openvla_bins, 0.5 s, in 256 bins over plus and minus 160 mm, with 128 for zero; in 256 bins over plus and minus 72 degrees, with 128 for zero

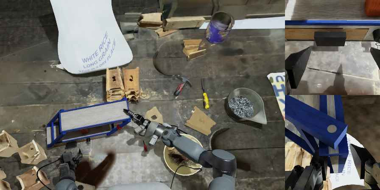R -97 93 1337, -85 -49 21, 2 -43 -90, 34. L -412 329 1388, -16 -42 89, 98 -19 9, 83. Camera 1494, 1 -43 -90

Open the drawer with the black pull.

128 128 128 128 128 128 86 120 132 133 124 129 128 212
